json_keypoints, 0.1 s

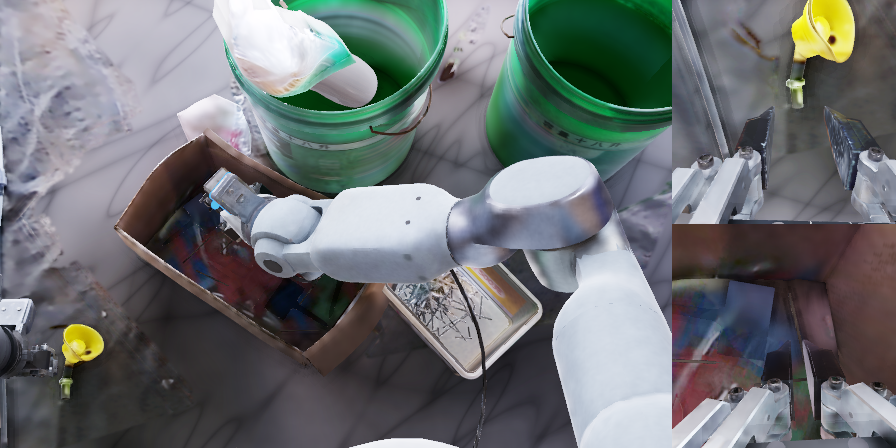R 544 42 57, 52 26 -81, 60 -79 13, 9. L 337 350 103, 0 0 -100, -21 -98 0, 33. Camera 103 -26 1188, 31 -7 -95, -24 -97 0
{"right": {"points": [481.6, 10.5, 154.2, 535.6, 53.6, 54.9, 553.0, 30.3, 58.7]}, "left": {"points": [337.0, 349.3, 223.4, 331.8, 324.0, 103.3, 342.8, 375.6, 103.5]}}

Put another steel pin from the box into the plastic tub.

{"right": {"points": [487.6, 14.0, 151.1, 541.3, 57.1, 51.7, 559.2, 33.3, 55.6]}, "left": {"points": [337.1, 349.2, 223.5, 332.0, 324.4, 103.4, 342.7, 374.9, 103.6]}}
